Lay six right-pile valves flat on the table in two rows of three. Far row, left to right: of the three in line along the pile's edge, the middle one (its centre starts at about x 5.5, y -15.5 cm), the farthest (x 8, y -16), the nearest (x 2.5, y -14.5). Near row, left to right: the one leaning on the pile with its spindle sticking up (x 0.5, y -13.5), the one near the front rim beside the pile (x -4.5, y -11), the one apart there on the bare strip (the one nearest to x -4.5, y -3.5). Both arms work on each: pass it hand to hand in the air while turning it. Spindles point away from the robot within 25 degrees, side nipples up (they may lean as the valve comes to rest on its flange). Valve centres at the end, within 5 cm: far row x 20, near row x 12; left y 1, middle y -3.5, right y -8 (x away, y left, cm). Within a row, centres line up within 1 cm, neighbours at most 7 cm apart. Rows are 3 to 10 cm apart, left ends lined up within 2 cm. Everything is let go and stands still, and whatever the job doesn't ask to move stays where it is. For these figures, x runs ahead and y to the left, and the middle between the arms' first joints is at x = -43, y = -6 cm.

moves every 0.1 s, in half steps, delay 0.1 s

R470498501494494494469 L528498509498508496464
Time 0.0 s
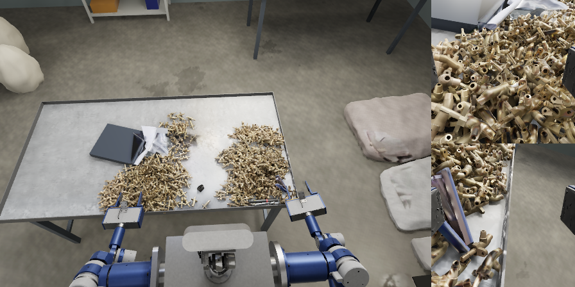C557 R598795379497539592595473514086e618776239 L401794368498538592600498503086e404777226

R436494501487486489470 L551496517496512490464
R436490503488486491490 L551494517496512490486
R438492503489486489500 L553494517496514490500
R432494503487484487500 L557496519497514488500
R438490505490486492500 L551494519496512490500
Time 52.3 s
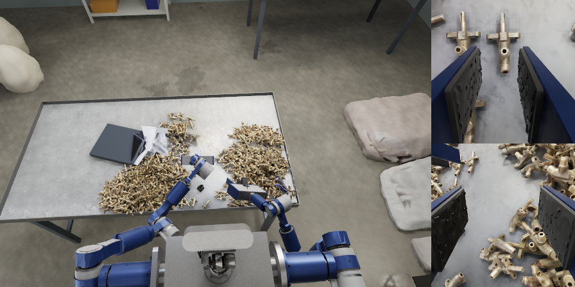C557 R521793385459561567588547511051e590789290 L481808419504589546600497497024e444760324

R504486510489506525500 L526496465499530488533
R504486510487506525500 L528502463499532488533
R504488510487504525500 L528502463499534486511
R504486510487504525500 L526502463501532486500
R504486510485504525500 L526500463503532486500
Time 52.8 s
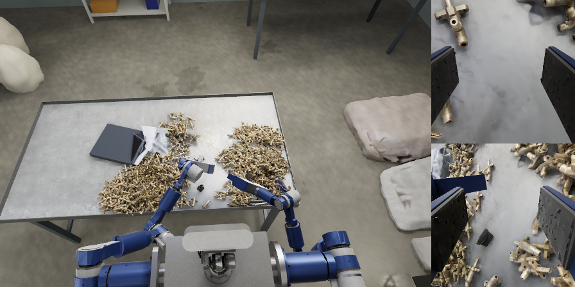C557 R522788388447557563573568501051e592789291 L488807410528587541593486466057e439768319

R502486510485504525500 L528500463503532486500
R502486510485504525500 L528500465505532486500
R504486510485502525500 L528500463507532484500
R503486512483502523500 L526500463507530484500
R502484510483502523500 L526502463507530484500
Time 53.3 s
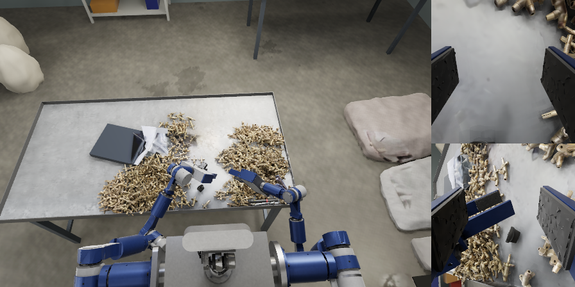C557 R522785390436552556555583487051e591789293 L496806400551580532576476439057e433774314

R504484510483502523500 L528500463509530482500
R504486510483502521500 L528500465509528482500
R500492506491502514500e486498505 L515500479504516492500
R500492504491502512500e486498505 L513502485504512494500
R502490506485500515500 L519504483504514490500
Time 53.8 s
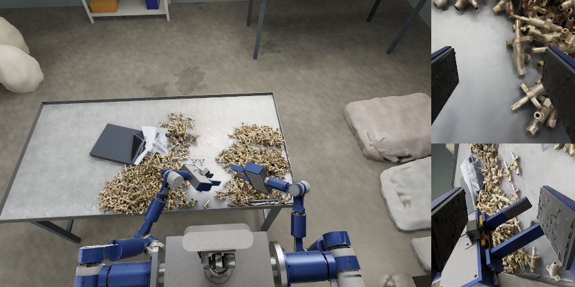C557 R523782393428547551539588475051e590788297 L502806392567570524556473422057e428778311

R502492506487500513500 L517504485504514490500
R502496504496500506500 L508502492502508496500
R500496502496500506500 L508504496500502498500
R500494504494500508500 L512506499
R500494504494500506500 L510506498502502498500
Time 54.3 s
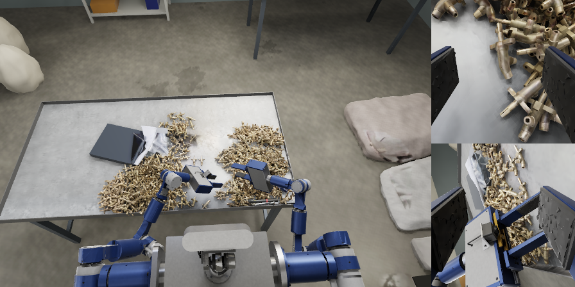C557 R523780394424544547531589467051e589788299 L505807390572566520549472417057e426779310

R502496502494500506500 L508506498
R502496502496500506500 L508506498
R500496502496500506500 L508506500500502498500
R500496502496500506500 L510506500502504498500
L506502498
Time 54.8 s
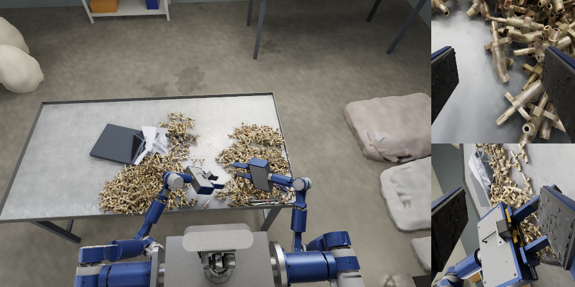C557 R524779394421542545526589463051e588787301 L507810389573565520547473416057e427779310

hold
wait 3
R510500498510498495500
R518498497520496491500
R518498495520496491500
R514500495518498493500
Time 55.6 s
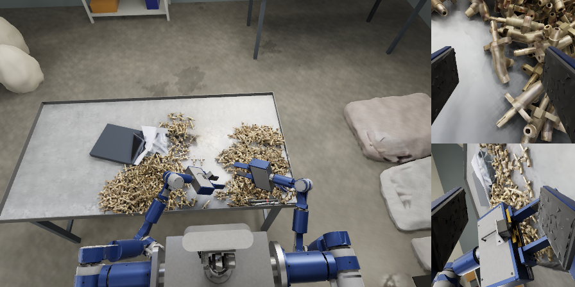C557 R525779394422541547529591470051e590788299 L507810389573565519546473416057e427779310

R512500497514498493500
R506500498508498496500
R506498498508498496500
R510500496510498495500
R512500497512498495500
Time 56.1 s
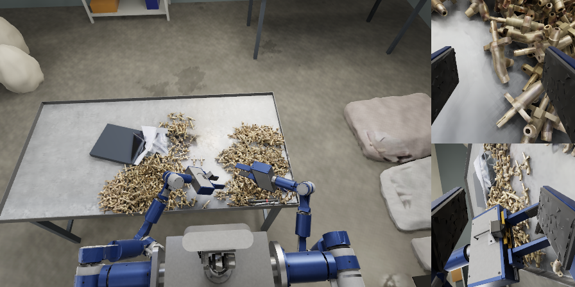C557 R528778393423539550535592482051e593789296 L507810389573565519546473416057e427779310

R510500496512498495500
R506500498506500496500
hold
hold
hold
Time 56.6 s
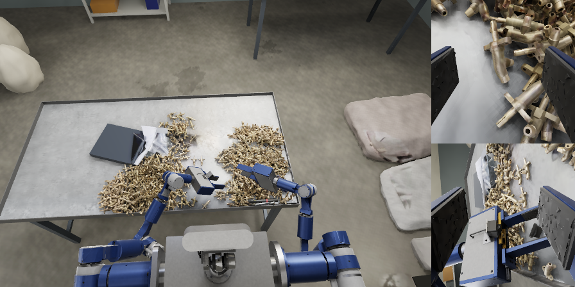C557 R530778393423538552538592488051e595789294 L507810389573565519546473416057e427778310

hold
L519500515494492508460
L537498528487486517460
L525496517493492512481
L523498515498494508495
L527508519494492510500
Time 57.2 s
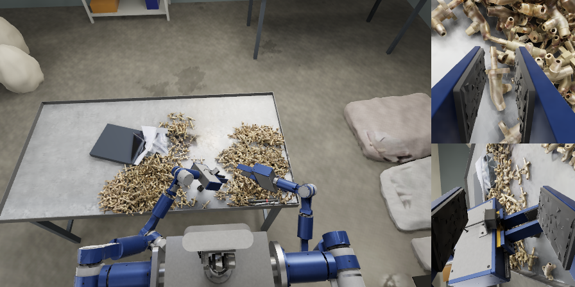C557 R530778393423538552538592488051e595789294 L513810393567572520554472421018e434774315

L521504515496494506500
L517506511498496504500
L516510507
L514508507
L510510504498498502500
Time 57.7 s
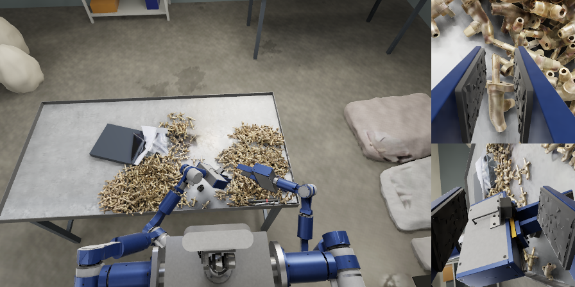C557 R530778393423538552538592488051e595789294 L518813395562576520558471424017e438770317

L508506502
L508506502
L506508502
L506506502
L506506502
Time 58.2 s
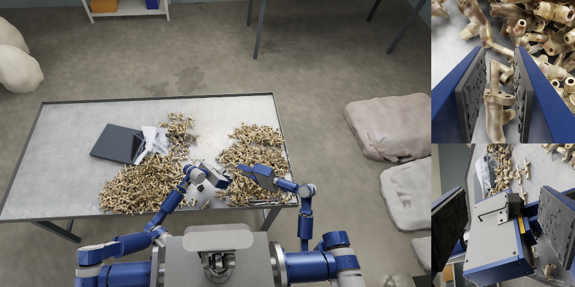C557 R530778393423538552538592488051e595789294 L520815396562576520559471425017e440769318

L504504502
L502502500500500500483
L500500500500500500483
L500500500500500500494
hold
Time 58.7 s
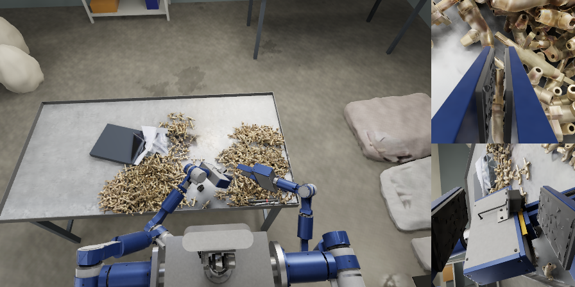C557 R530778393423538552538592488051e595789294 L521815397562576520559472424005e440768319

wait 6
R500508500 L488482501498498498496
R500516500 L478466501496496496496
R486516497 L476458503494494494496
R474514497 L476456507493492490496
R466510498 L465460514491496482496
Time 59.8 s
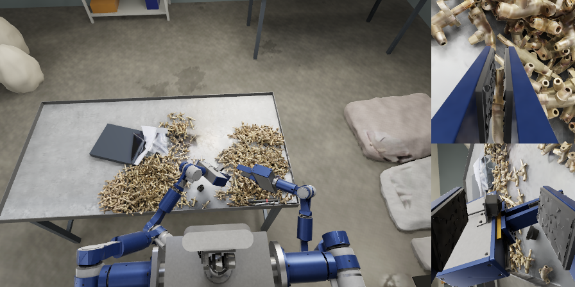C557 R529781393424538553538592489051e594789292 L517809397564574520561467428005e438769319

R464508498 L455464520491500478496
R464506498 L447470525493504474496
R466504498 L443478527495506472496
R476502499 L455484522497504480496
R478502499 L459488520497502482496
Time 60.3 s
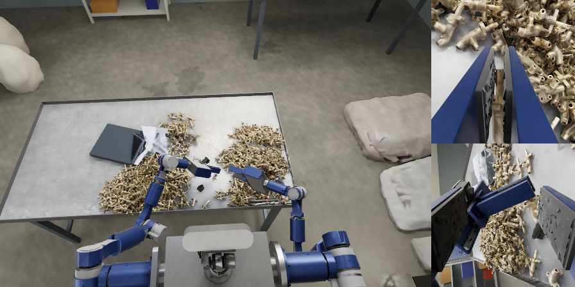C557 R520782392424538553538592489051e589789291 L504801403579559514550450430005e429768323

R478504499 L457488518497504480496
R480502499 L461486518499504482496
R486502499 L469490514499502486496
R482502501 L486494507461480488496
R480504503 L498498502428462490496
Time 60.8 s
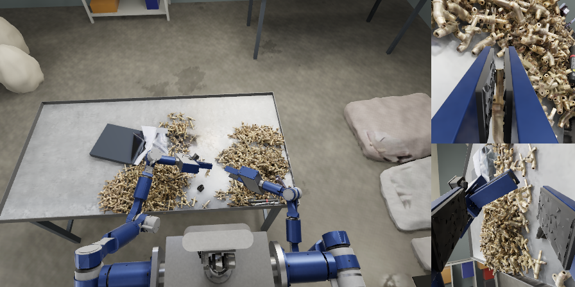C557 R515783392424538553538592489051e585789290 L495798407588547511542437435005e422765328

R484502501 L500498500448474493496
R488502503 L502500498450474494496
R490504505 L500498502440468493496
R492504506 L500500500444472493496
R494502504 L500500500470484497496
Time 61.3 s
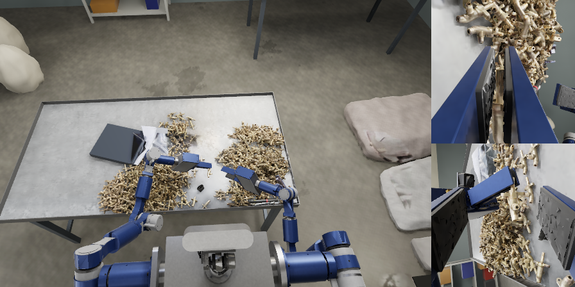C557 R511785393424538552538592488051e583789290 L494798407588546510547412494005e425764328

R494500504 L502500500472484497496
R494502506 L500502500452476496496
R492502506 L500500500448474493496
R492502504 L500498500460478494496
L500500498482490499496
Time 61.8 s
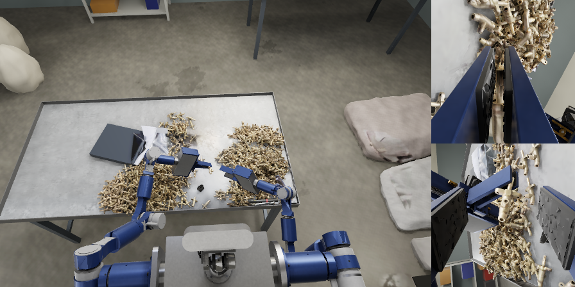C557 R510785394424538553538592488051e582788291 L494798407588546510540416537005e428763328

hold
hold
hold
hold
R484510509502496504471
R471518517502492506471
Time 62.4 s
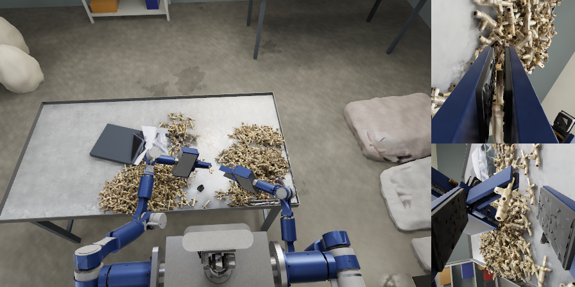C557 R509786395423538552538592489041e581788291 L494798407588547511539418542005e429763328

R475516513500494504490
R479510511
R481508511
R484506509500500502500
R486506507
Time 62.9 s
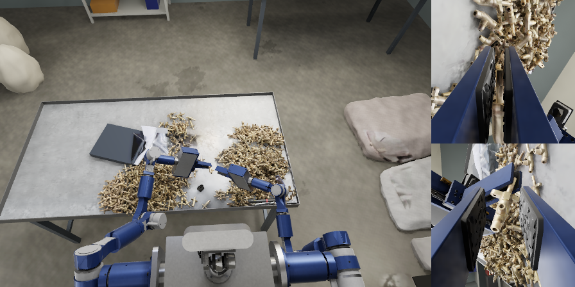C557 R503790398421535550536593491023e579787294 L494798407588547511539418542005e429763328

R490504507
R492504506
R492504506
R490502505
R492502506
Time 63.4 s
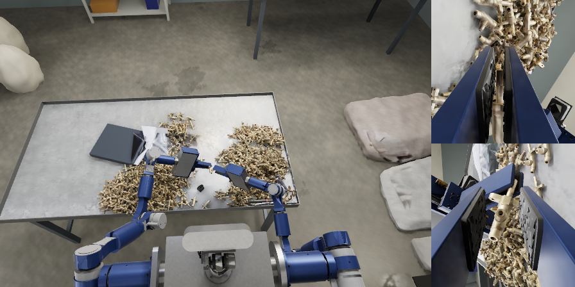C557 R500791400421535550535593491023e578787295 L494798407588547511539418542005e429763328

R494502504
R496500502500498500477
R500500500500498500477
R502500500500500500494
R500500500502500500494
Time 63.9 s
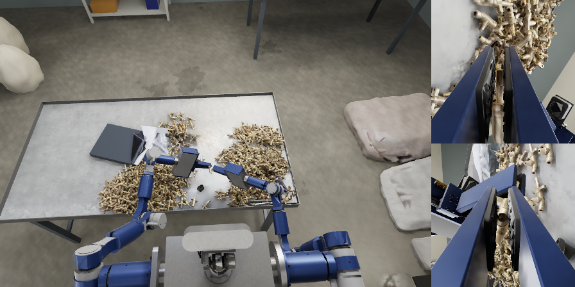C557 R499791401420535549535593491007e577786296 L494798407588547511539418543005e429763328

R498500500500500500494
hold
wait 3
L500500502500500500514
L500500500500500500510
hold
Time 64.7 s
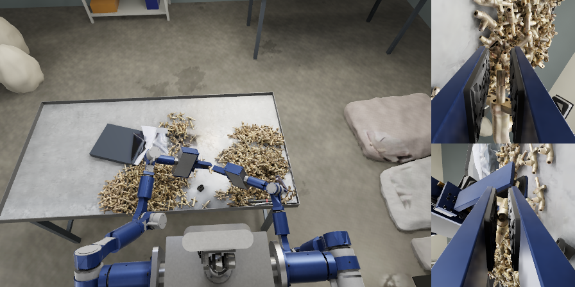C557 R499791401420535549535593491007e577786296 L494798407588547510539418543014e428763328

hold
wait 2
L482490495504502502500
L464482490506502504500
R511504511509500488494 L469490480509506510500
R521510523517500475494 L477496475513508515500
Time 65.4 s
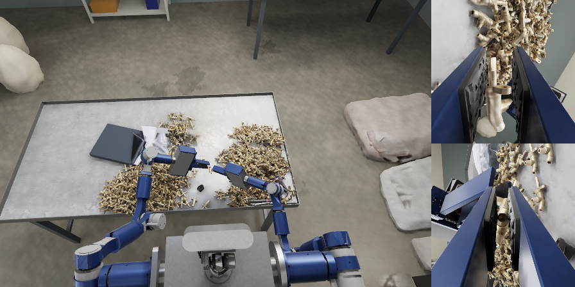C557 R499792401421536549536593492007e577786297 L491794406587548511541417538016e428764327

R521512527520500469494 L488504467517510521500
R519510527520500469494 L496508466521514523500
R517508529518498469494 L496510466521514523500
R513508529518498469494 L496506464521514525500
R509510526518496469494 L498508464519518525540
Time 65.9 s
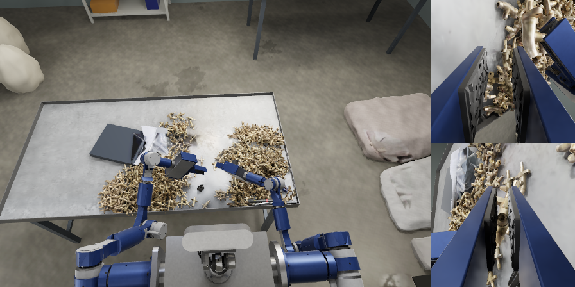C557 R504794408432548556561579507007e579785303 L487795398576563512561423518016e429769322

R505510526516496469494 L496508466517518525540
R501508526516496469494 L494508466517518525519
R499508526514494469494 L494508464517518525500
R495508526514494469494 L496508464517518525500
R491508528514494467494 L496508466515520523500
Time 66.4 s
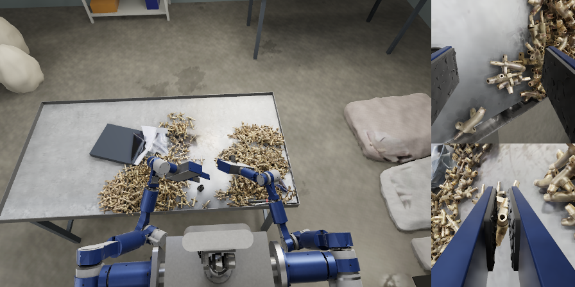C557 R505797415445558561581555520007e578782311 L487797388562578512579439494056e429772319

R487508525512494467494 L496508464513522525500
R483506525510494468494 L494508466513522525500
R479508525510492468494 L496506466513522525500
R477508525510490466494 L494506466511522525500
R473508525508490466494 L494506466511524525500
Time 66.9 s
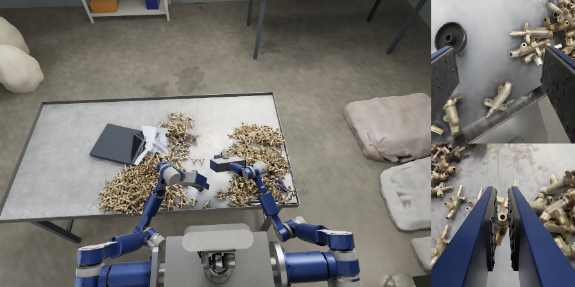C557 R500800422461566564592526530007e572775320 L485799378544589511587460470056e428773318

R471510525508492466494e450458530 L496506466511524525500
R477522521505492472494e459466518 L496506466509524524500
R481534517503492476494 L496506464507524524500
R490518509503496488494 L497502480503514514500
R500520504500500496494 L499502486502510510500
